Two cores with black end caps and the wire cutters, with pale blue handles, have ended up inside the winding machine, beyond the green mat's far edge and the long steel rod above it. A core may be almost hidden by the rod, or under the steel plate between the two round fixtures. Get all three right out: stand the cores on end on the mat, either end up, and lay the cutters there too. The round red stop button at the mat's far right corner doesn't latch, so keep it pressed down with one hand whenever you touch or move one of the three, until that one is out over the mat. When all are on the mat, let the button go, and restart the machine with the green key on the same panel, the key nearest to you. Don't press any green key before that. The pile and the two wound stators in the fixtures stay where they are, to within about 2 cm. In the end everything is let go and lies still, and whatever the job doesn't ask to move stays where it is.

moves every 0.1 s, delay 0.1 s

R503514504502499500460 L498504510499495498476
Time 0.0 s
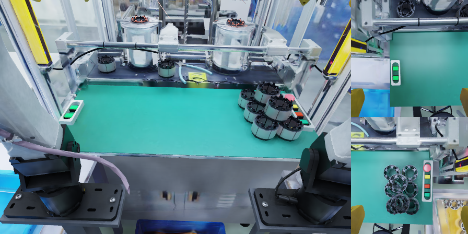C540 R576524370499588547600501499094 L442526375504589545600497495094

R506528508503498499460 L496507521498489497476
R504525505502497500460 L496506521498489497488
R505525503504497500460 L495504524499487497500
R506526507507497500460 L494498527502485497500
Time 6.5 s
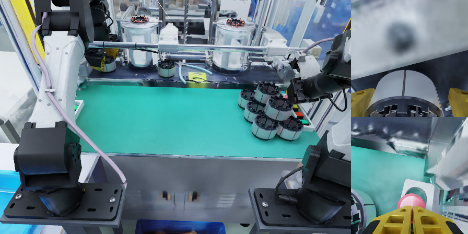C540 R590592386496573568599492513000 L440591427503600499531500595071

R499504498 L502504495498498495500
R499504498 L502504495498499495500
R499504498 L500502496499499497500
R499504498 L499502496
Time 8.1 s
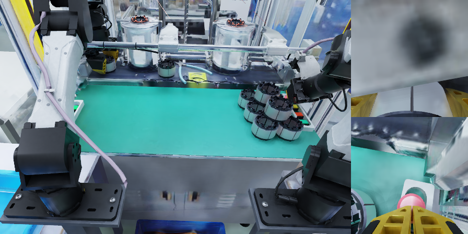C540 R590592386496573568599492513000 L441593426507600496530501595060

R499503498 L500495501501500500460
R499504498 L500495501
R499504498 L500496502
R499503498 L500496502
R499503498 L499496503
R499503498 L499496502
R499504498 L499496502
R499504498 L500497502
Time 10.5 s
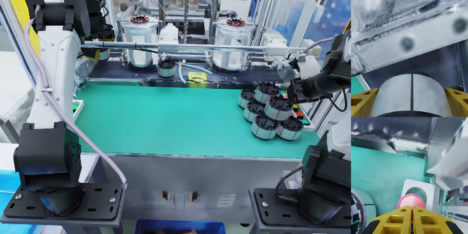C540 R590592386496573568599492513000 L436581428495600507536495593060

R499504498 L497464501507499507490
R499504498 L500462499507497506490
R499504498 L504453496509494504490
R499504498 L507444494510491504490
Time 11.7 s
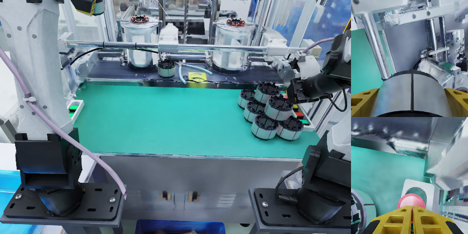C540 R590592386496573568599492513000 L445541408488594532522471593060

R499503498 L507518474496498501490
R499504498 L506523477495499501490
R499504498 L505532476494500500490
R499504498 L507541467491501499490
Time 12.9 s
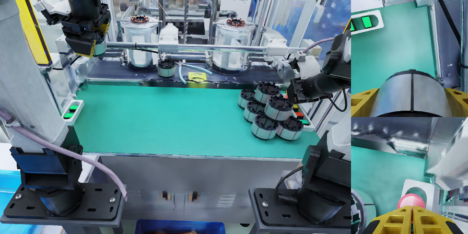C540 R590592386496573568599492513000 L448560384494597523521479595060

R499503498 L500542483490504497490
R499504498 L499542484490504497490
R499504498 L498545486490505497490
R499504498 L497554482488505496490
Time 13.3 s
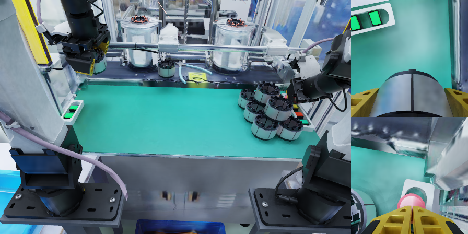C540 R590592386496573568599492513000 L447572380498598517523484596060

R499504498 L499545483488505497490
R499504498 L499546484488505496490
R499504498 L499548486488505496490
R499504498 L498551484486504496490
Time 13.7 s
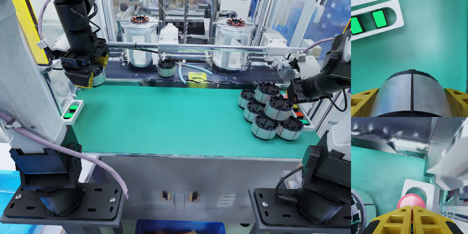C540 R590592386496573568599492513000 L445579378500599515525486596060

R499504498 L500548482486504496490
R499504498 L500542484488504497490
R499504498 L501537485489504497490
R499504498 L501534485490503497490
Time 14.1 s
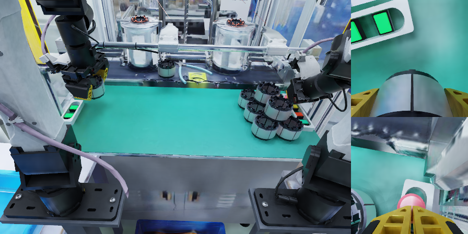C540 R590592386496573568599492513000 L444586377502600509527490596060

R499504498 L501533486490503497490
R499504498 L502532486490502498490
R499504498 L502532485490502498490
R499504498 L502532484490502498490
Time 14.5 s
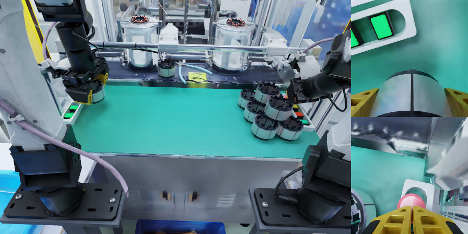C540 R590592386496573568599492513000 L444589376503600508528491596060

R499503498 L502531485490502498490
R499504498 L502528485490502498490
R499504498 L502525485491502498490
R499504498 L502523486491501498490
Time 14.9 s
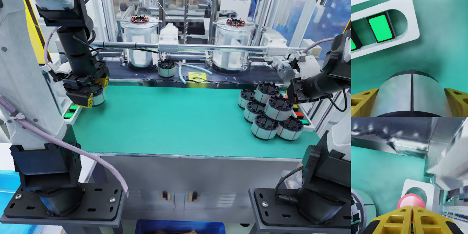C540 R590592386496573568599492513000 L444591376504600507529492595060

R499504498 L503523486491501498490
R499503498 L503523486491501498490
R499504498 L503523486491501498490
R499504498 L502519488493501499490
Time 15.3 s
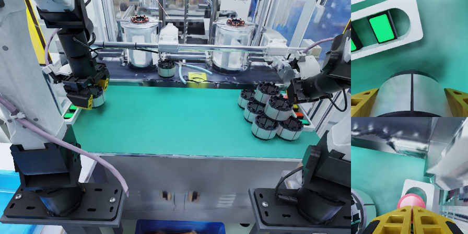C540 R590592386496573568599492513000 L444594374504600503529496596060

R499504498 L501510493496501499490
R499504498 L500504498
R499504498
R499504498
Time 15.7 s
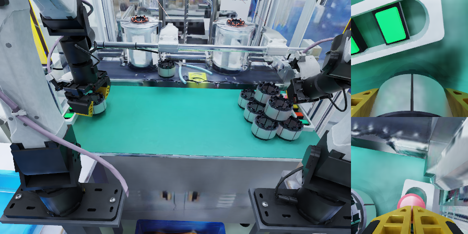C540 R590592386496573568599492513000 L444597373505600499530499595060

R499504498
R499504498
R499504498
R499503498 L500500499500500500515
R499504498 L500500500500500500515
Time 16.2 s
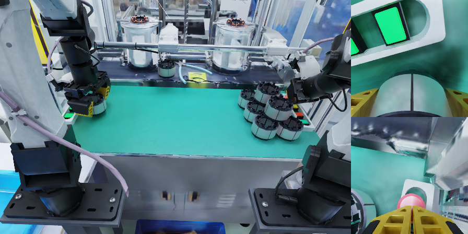C540 R590592386496573568599492513000 L444597373505600499530499595067

R499503498 L500500499500500500513
R499504498
R499504498
R499504498
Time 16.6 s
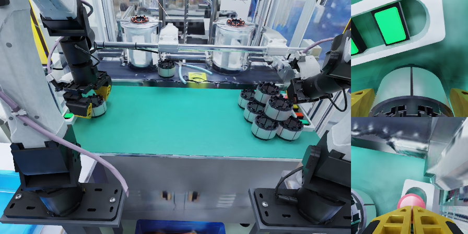C540 R590592386496573568599492513000 L444597372505600499530499595073

R499504498
R499503498
R499504498 L508497498503500502500
R499504498 L515495497506500504500
R499503498 L521490496508500505500
R499504498 L523487497510500507500
R499504498 L525486497512499509500
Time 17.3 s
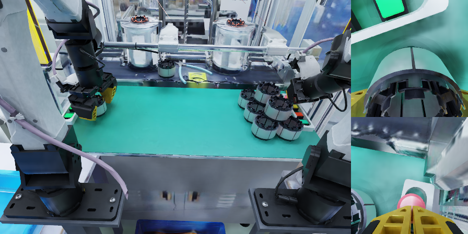C540 R590592386496573568599492513000 L450596371503600506533493594073

R499503498 L529486495513499510500
R499504498 L532484496516499512500
R499504498 L533484498518499514500
R499504498 L521487500514497511500
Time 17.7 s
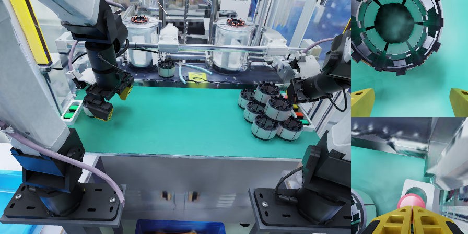C540 R590592386496573568599492513000 L465592369495597524542480588073

R499504498 L519488503516497513500
R499504498 L522488506519498514500
R499504498 L529486508521501516500
R499504498 L526485511522501517500
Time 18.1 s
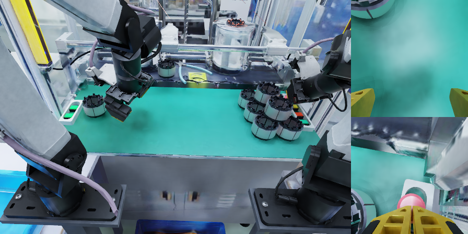C540 R590592386496573568599492513000 L474590369488591539549471582073

R499503498 L522487515523501519500
R499503498 L520489518522502520500
R499504498 L519488522522503520500
R499504498 L521484526523505520500
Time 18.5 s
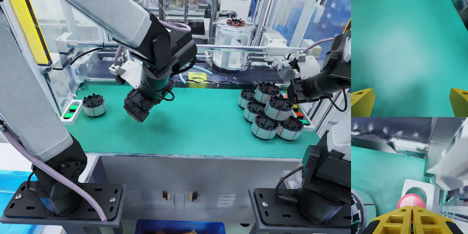C540 R590592386496573568599492513000 L484590372477577559562465570073

R499504498 L523482530523506520500
R499504498 L524482531522507521500
R499504498 L523483531521508523500
R499504498 L522484530520509524500
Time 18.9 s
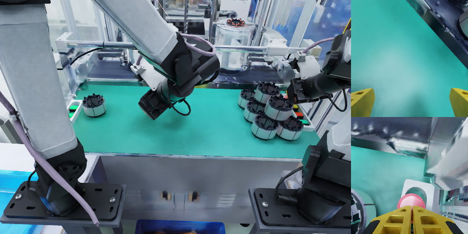C540 R590592386496573568599492513000 L491589380472562574572462558073

R499504498 L521485530518509526500
R499504498 L520487529517509528500
R499504498 L519489528515508530500
R499504498 L516491523512507531500
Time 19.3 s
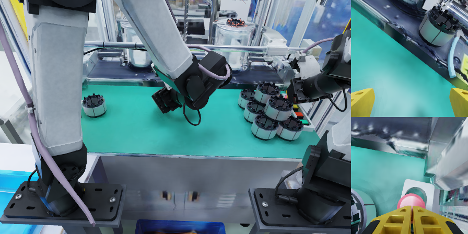C540 R590592386496573568599492513000 L500588391472537588584466541073

R499504498 L511493516507504527500
R499504498 L509493513505503525500
R499504498 L510493512506502520500
R499504498 L510495512505501519500
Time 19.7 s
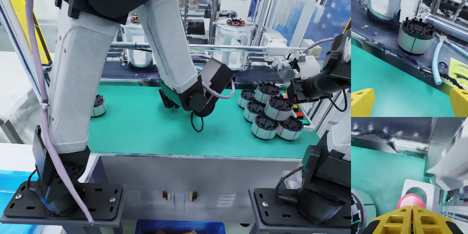C540 R590592386496573568599492513000 L503587395471524593591477534073

R499504498 L508498509503501518500
R499504498 L507498506501500514500
R499504498 L507498506501500512500
R499504498 L508497507503500510500
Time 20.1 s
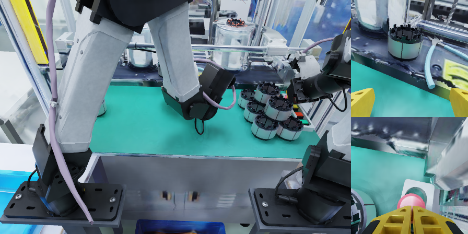C540 R590592386496573568599492513000 L505588397471519594594486532073

R499504498 L509498508503500509500
R499504498 L508500508502499511500
R499504498 L506499507502499509500
R499503498 L504499504501498507500
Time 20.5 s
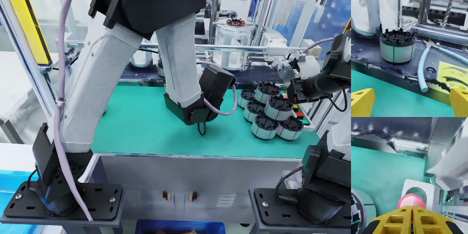C540 R590592386496573568599492513000 L507587399472514595595491529073

R499504498 L502499503500498505500
R499504498 L502498503500498502500
R499504498 L503498503
R499504498 L503498503
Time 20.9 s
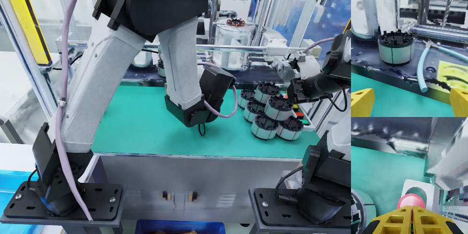C540 R590592386496573568599492513000 L507588399471513595595495529073

R499504498 L502498502
R499504498
R499504498
R499504498
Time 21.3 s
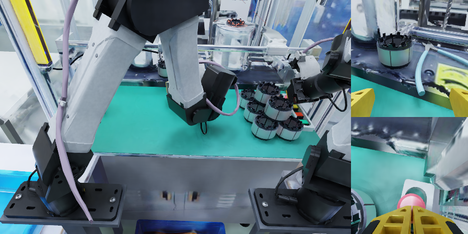C540 R590592386496573568599492513000 L507587400470513595595495531073

R499504498
R499504498
R499504498
R499503498
R499504498 L501501503500500499460
R499504498 L501501506499499499460
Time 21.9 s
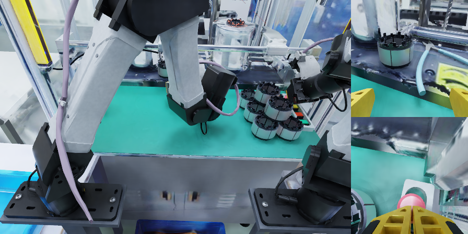C540 R590592386496573568599492513000 L507587400470513594595495531054

R499504498 L500501509498499499477
R499504498 L499501511498499497495
R499504498 L498501513498499496500
R499504498 L499501514498499495500
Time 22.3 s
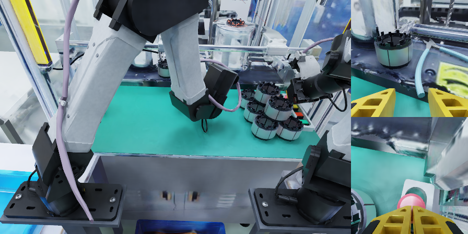C540 R590592386496573568599492513000 L507588403467516593594499534031

R499504498 L500502514498500495500
R499503498 L500502513498500495500
R499504498 L500503512498500496500
R499504498 L500504511498500496500
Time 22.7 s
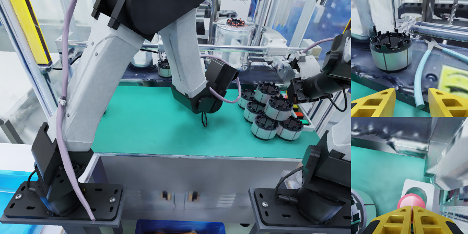C540 R590592386496573568599492513000 L507589406465519592593499535031

R499504498 L500505511499500496500
R499504498 L500506510499500496500
R499504498 L500505508498501497500
R499504498 L500503506499501497500
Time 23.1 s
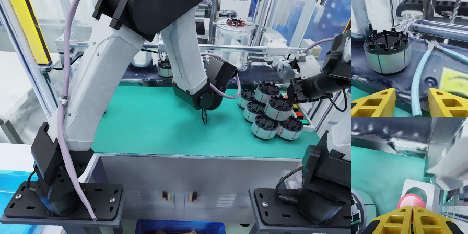C540 R590592386496573568599492513000 L506590408465521591593498537031

R499504498 L501501504500501497500
R499504498 L501501503
R499504498 L501501503
R499504498 L501501503
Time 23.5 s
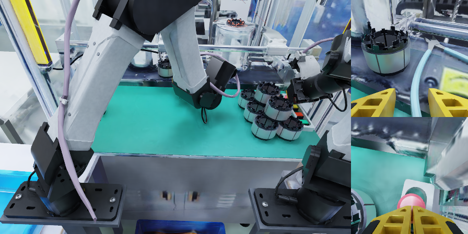C540 R590592386496573568599492513000 L507591409465522591593497536031

R499504498 L500501502
R499504498
R499504498
R499504498
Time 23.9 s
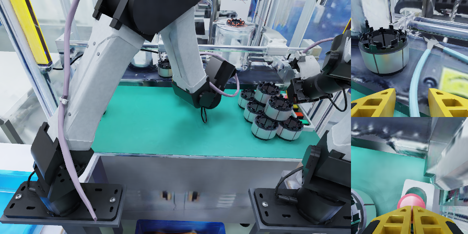C540 R590592386496573568599492513000 L507591409466522591593496536031

R499504498
R499504498
R499504498
R499504498
R499503498 L499500500500500500470
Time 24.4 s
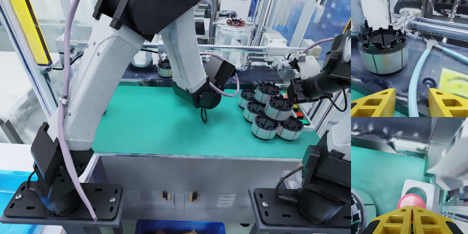C540 R590592386496573568599492513000 L507591410466522592593495536022

R499504498 L500500500500500501470
R499504498 L499502499499500501488
R499504498 L499501499499500501488
R499504498 L499501499499500501488
R499504498
R499504498
R499504498
R499504498
R499503498
R499504498
R499503498
R499504498
R499503498
R499504498
R499504498
R499504498
R499504498
R499503498 L501497492500501500490
R499504498 L502494485500502500490
